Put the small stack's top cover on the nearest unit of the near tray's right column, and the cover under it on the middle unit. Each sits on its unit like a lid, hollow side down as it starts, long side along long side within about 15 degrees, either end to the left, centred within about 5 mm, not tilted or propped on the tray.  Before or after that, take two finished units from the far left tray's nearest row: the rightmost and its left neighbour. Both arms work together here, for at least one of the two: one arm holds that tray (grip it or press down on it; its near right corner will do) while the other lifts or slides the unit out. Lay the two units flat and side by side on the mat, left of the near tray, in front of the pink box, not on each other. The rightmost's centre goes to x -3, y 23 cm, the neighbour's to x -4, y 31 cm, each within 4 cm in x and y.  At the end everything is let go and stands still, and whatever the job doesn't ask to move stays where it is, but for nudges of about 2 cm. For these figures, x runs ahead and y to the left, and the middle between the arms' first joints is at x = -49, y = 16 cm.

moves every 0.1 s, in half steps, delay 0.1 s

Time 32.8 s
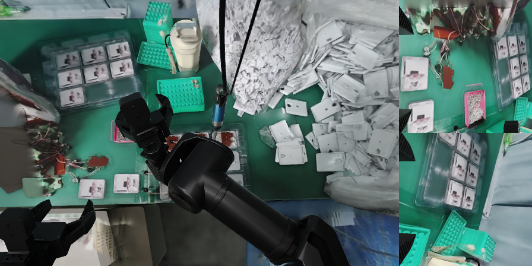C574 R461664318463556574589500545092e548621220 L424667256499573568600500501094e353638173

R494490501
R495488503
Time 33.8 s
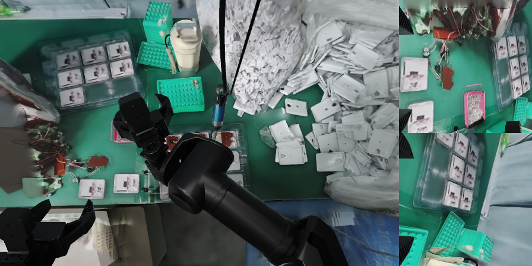C574 R461663318462555575589500545095e548621219 L424667256499573568600500501094e353637174

hold
hold
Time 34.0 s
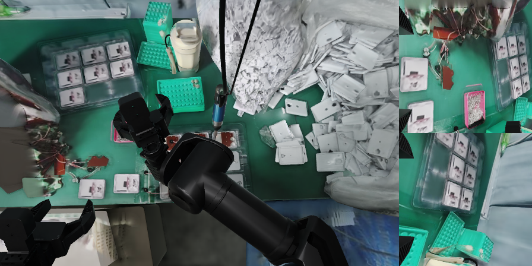C574 R461663318462555575589500545095e548621219 L424667256499573568600500501094e353637174

hold
hold
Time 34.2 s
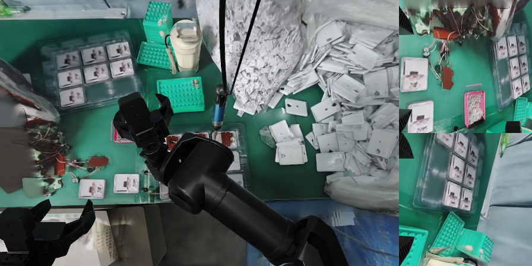C574 R461663318462555575589500545095e548621219 L424667256499573568600500501094e353637174

hold
hold
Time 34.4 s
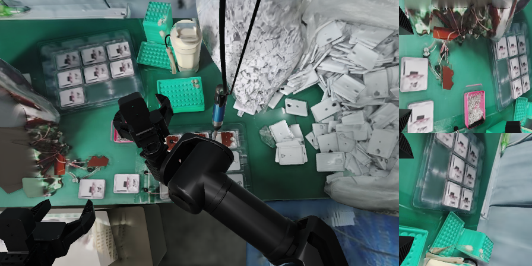C574 R461663318462554575589500545095e548621219 L424667256499573568600500501094e353637174

hold
hold
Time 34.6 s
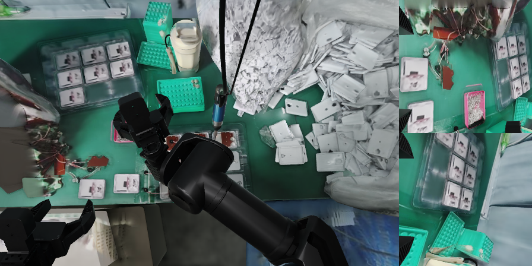C574 R461663318462554575589500545095e548621219 L424667256499573568600500501094e353637174

done
